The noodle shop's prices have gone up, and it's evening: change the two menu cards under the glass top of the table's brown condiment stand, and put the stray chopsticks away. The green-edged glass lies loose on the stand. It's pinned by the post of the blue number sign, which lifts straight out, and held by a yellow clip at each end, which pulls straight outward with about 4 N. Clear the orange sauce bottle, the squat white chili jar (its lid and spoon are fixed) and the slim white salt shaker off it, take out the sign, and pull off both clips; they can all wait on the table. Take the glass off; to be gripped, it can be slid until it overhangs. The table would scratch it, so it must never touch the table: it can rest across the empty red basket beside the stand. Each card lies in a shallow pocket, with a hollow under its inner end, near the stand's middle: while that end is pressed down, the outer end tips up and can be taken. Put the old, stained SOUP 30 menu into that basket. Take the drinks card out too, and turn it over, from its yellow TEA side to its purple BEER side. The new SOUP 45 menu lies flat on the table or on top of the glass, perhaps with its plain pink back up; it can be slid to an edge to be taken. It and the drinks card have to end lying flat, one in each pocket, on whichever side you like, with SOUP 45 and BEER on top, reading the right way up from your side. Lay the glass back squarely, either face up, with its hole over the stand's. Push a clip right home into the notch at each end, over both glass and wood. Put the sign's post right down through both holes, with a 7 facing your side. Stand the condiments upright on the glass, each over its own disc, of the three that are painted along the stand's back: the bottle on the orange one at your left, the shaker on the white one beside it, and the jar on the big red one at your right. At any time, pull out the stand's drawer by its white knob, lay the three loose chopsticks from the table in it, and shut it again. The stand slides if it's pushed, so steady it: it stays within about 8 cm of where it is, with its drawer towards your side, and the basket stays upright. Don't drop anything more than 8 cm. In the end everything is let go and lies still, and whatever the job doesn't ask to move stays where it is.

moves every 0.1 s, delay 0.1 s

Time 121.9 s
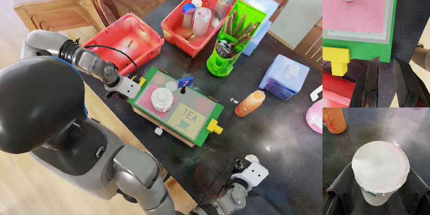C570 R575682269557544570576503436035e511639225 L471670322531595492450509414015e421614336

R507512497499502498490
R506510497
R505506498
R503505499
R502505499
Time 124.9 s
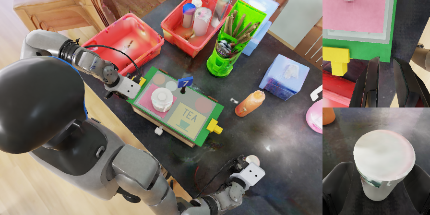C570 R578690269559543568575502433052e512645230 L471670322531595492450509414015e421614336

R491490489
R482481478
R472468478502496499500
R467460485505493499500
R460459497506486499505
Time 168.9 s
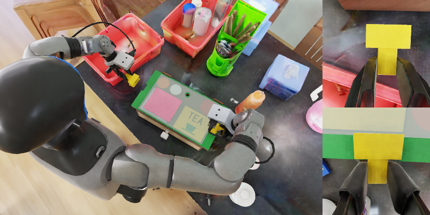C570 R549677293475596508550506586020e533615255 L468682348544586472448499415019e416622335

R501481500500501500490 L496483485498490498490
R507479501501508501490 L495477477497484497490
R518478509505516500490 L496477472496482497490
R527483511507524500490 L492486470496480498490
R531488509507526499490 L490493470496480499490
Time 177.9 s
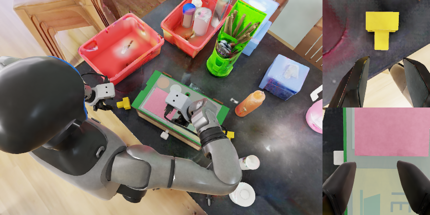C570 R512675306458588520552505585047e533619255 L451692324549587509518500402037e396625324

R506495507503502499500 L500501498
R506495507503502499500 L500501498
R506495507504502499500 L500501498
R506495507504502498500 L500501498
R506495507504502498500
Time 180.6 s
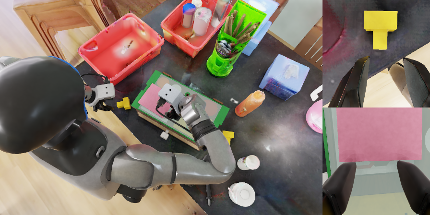C570 R506678314462588527560502580047e532625261 L451692323548587508518499402037e396625324

R492500514501508499500
R492500515501508499500
R493500514501508499500
R495500512501508499500
R498500510501507499500
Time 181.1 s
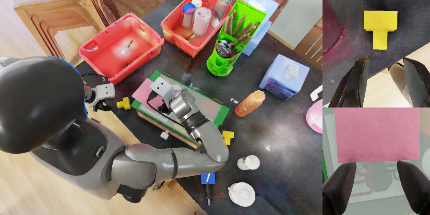C570 R500678319464589529565502576047e530629268 L451692323548587508518499402037e396625324

R501500508501506499500
R501500507501505499500
R500500508501506499500
R499500509501506499500
R499500509501506499500
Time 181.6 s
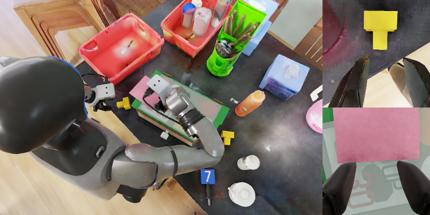C570 R498678321466589531568501573047e529631271 L451692323548587508518499402037e396625324

R501500508501505500500
R503500506501504500500
R505500504501504500500
R505500504501504499500
R505500504501503499500
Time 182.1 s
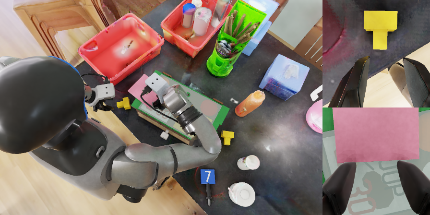C570 R496678323466589531569502572047e528633273 L451692323548587508518499402037e396625324

R505500504501503499500
R505500504501503499500
R505500504502503499500
R505500504501503499500
R505500504501503499500
R505500504501503499500
R505500504502503500500
R505500504502503500500
R505500504502503499500
R506500504501503499500
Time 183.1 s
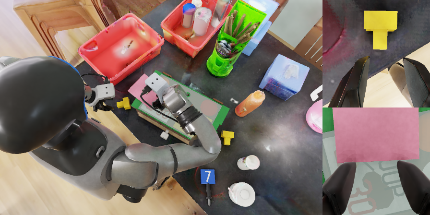C570 R496678323466589531570502572047e528633273 L451692323548587508518499402037e395625324

R506500504501503499500
R508494503502503499500 L497497498505502496500
R511487502504503499500 L494495496510504493500
R511475501504502499500 L494491496516507489500
R508464504505502500500 L496489496519508487500
R504470497509500504505 L496489497520509487500
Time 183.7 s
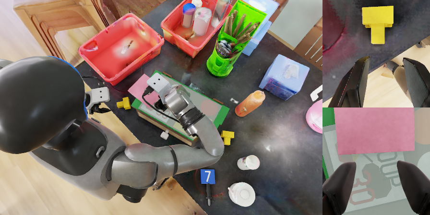C570 R498674321467589531570501572047e529631270 L448691322555582515515508401037e392624321

R501480489514498508505 L496489497521509487500
R497489485520496510506 L496490498521509487500
R492489488525495511500 L495491498521509488500
R493487489529495509506 L496492499521509489496
R497483491531496507500 L496493499521509489500
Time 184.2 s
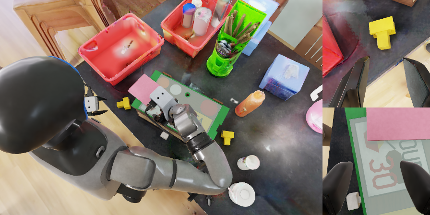C570 R496673310453578542568501574056e531628252 L446687321571563530509535407037e388624317

R500478492533496503506 L497495499521509490500
R502475492534496500505 L497496499521509491500
R506473492533497495508 L498497499521509492500
R508474491532498491506e488478475 L498498498521509492500
R510477491528498485507e488482479 L500498498521509493500
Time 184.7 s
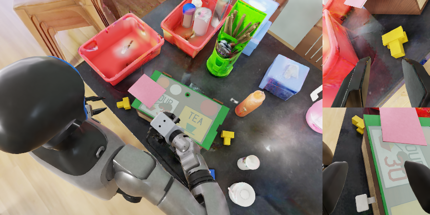C570 R496669300449555566567477571066e525621231 L446685323584539539507562422034e388628315

R510481491525498482505 L501499498522509494500e501515492
R511487494521499479507 L504499498522509495495e502515493
R512492496517500477505 L506499500523509495495
R512500497513500475500 L509499499523510496495
R511505497510500475500 L510500496522510497500
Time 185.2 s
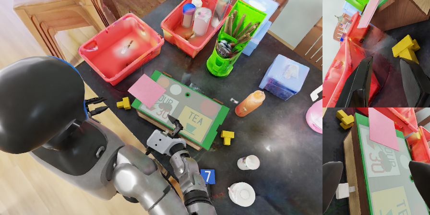C570 R499665296462545581555441559076e518617222 L449684323591517537508583444029e389635313

R512511498507500474500 L514499492522511498500
R511516497505500475500 L517499489523511499500
R511520499504500475500 L523498483522512500500
R511523500502500475500 L526497480522513500500
R511527500501500475500 L527496476519513501500
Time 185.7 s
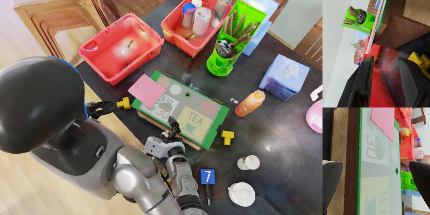C570 R503670296478548585529420553076e515622220 L457682319596502526506596472028e393641312

R511530499499499475500 L525496474516512502500
R507522497499499483500 L516498481510508502500
R506519496498499486500 L514497482507506502500e501506495
R505517497498500488500 L513498482506506502500e501506494
R506516498499500488500 L514496482506506501500
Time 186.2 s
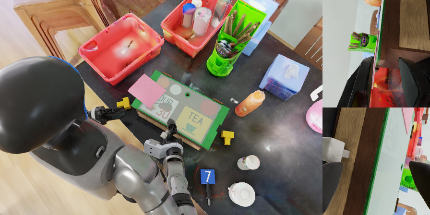C570 R506679297491552585506415553076e512630220 L466681311599500514501599490028e396644312

R504512496499500491500 L509497488505504500500
R503511493496500495500 L507498489503504500500
R503510491495500497500 L506498488502504501500
R503510491495500499500 L507498487502504501500
R504510491495501499500 L506498488502503501500
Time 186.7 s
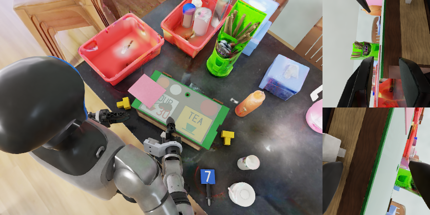C570 R506680299495549587499413549075e511633221 L471680307600500510500600496028e397646311

R503509491495501499500 L506498489502503500500
R503509491495501499500 L506498489502504500500
R503510491494501499500 L506498488502504500500
R503510490494501499500 L504499491502503500500
R503510490494501499500 L501499493
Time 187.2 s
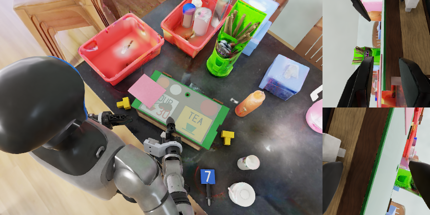C570 R506680299494549587499413549075e511633221 L473679304600500507500600499028e398647310

R503510491494501499500 L500500494
R503510490494501499500 L500500495
R503510490494501499500 L500500495
R503510490495501499500 L500500495
R503510490495501499500 L500500495
R503510490495501499500 L500500495
R502510490495501499500 L500500495
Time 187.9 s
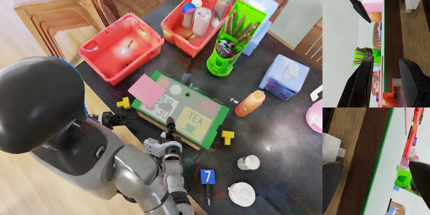C570 R506680299494549587499413549075e511633221 L473679304600500507500600500028e398647310

R503510491494501499500 L500500495
R503510491494501499500 L500500495
R503510490494501499500 L500500497
R503510490494501499500
R503510490495501499500
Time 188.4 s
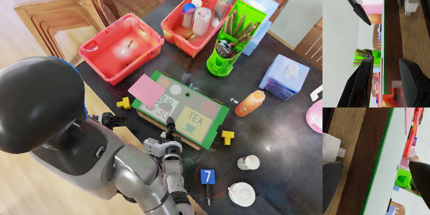C570 R507680299494549587498413549075e511633221 L473679303600500505500600500028e398647310

R503510490494501499500
R504515489494501499500
R504521487494501499500
R505525485495500499500
R504527484494500499500
R503515492
R503517491
R504521489497499499500
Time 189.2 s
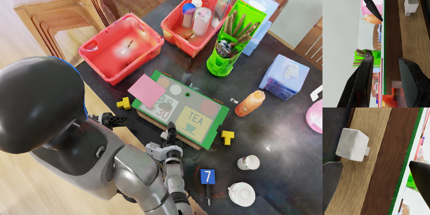C570 R508687297495550586498413550077e510635222 L473679303600500505500600500028e398647310

R505525486494499499500
R504523485492500499500
R504521484490501499500
R501520480489502499500
R499520475489502499500
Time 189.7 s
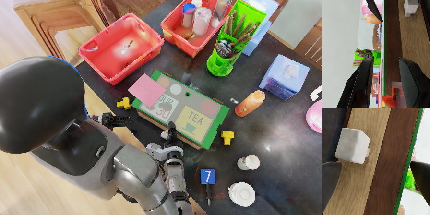C570 R508688298493544590498410543078e510637222 L473679303600500505500600500028e398647310

R497520471489501499500
R494520468489501499500
R492520467488500500500
R490520466488500500500
R491519470488499501500
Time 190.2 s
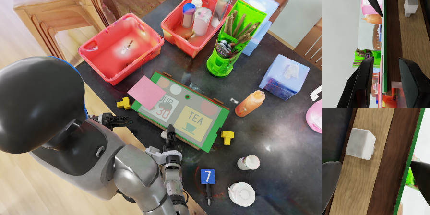C570 R507688294496543590497410543079e508636221 L473679303600500505500600500028e398647310

R490519471488499501500
R490520471488499502500
R489520470488499502500
R489520471488499502500
R489519471488499501500
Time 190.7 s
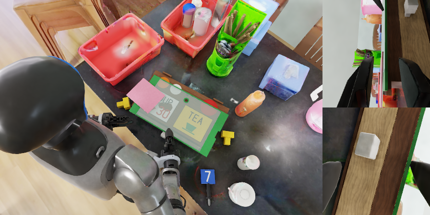C570 R506688291497543590496410543079e507635219 L473679303600500505500600500028e398647310

R489520470488499501500
R489519471488499502500
R490519474488499502500
R492519477488499502500
R492519478488499502500
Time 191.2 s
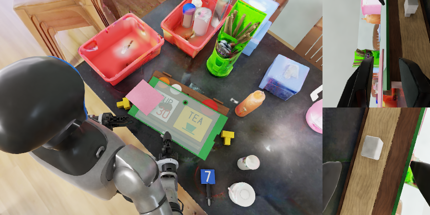C570 R505688288498543590496410543079e506634218 L473679303600500505500600500028e398647310

R492519478488499503500
R492519478488499502500
R492519478488499503500
R492519478488499502500
R492519478488499503500
R493519478488499502500
R492519478488499503500
R492519478488499503500
R492519478488499502500
R492519478488499502500
R500500500500500500500
hold
R499502498
R499504495
R499505494497500500500
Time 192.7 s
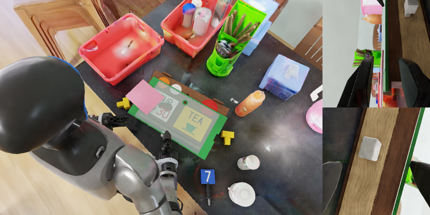C570 R504688289498542591496409542078e506634218 L473679303600500505500600500028e398647310

R499504494497500500500
R499497488497500500500
R499489483497500500500
R500488470
R503488464
R504492471
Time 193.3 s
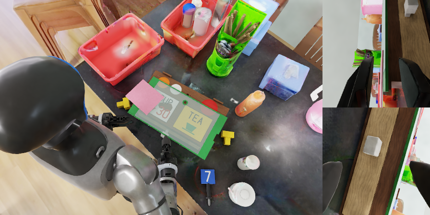C570 R503685282497545589496411545077e506628215 L473679303600500505500600500028e398647310

R503484476 L510500500499501500500
R502473478500502500500 L519502501499503500500
R501475483 L518502502
R502491485502503501500 L516504504
R502506483502503501500 L516503504
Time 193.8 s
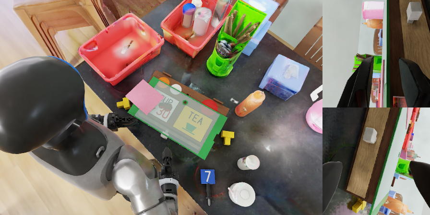C570 R504678273498545589497411545077e506617213 L479679302600499501501600499028e402649311

R501512479499503501500 L515502505499499500500
R499508484 L513502506
R498503490 L513501506
R498501493 L514500505
R498501494 L509501505
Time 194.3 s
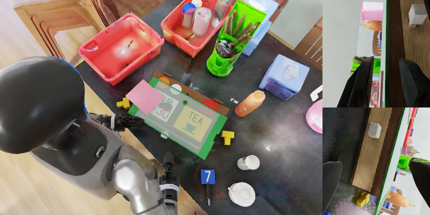C570 R505680269501543590498410543077e504618212 L485679302600499501501600498028e406652311

R498501494 L507500505
R498501494 L507500506
R498501494 L510499505
R498501494 L510500505
R498500495 L510500505
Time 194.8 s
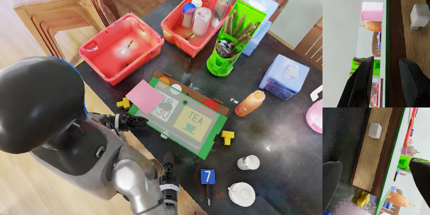C570 R505680269501543590498410543077e504618212 L488679302600499501501600498028e409653311

R498501495 L507500506
R498501495 L504499506500499500473
R499500495 L502499505500499500473
R499500495 L502499505500499500487
R499500495 L502500505
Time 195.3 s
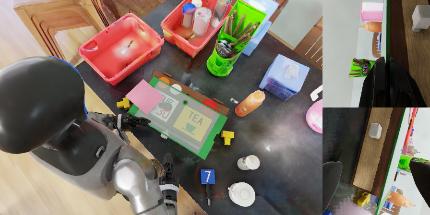C570 R505680269501544590499410544077e504618212 L490679302600499500501600498004e410653311

R499500496 L502500505
R499501496 L502500505
R499501495 L502500505
R499501495 L502500505
R499500496 L502500505
R499500496 L502500505
R499500496 L502500505
R499500496 L502500505
R499500496 L501500505
R499500496 L502500505
R499500497 L502500505
L502500505
L502500505
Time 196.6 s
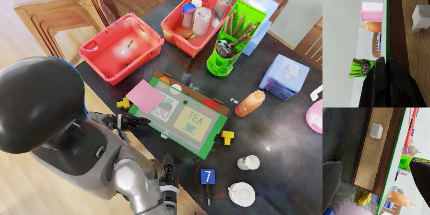C570 R505680268501544590499410544077e504617212 L490679302600499500501600498004e410653311

L502500505
L502500505
L501500505500498501514
L502500505500498501511
L502499505500498500507
L501499505
L501498504
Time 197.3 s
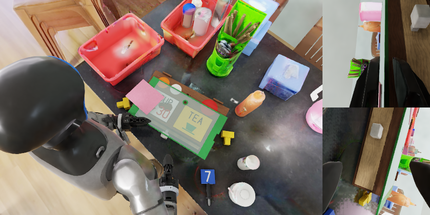C570 R505680268501544590499410544077e504617212 L490680302600500501500600498014e410653311

L502498504
L502498507500495499500
L502498510500491499500
L501499512500488500500
L502498512501487500500
L502498510501492500500
L502497507501496499500
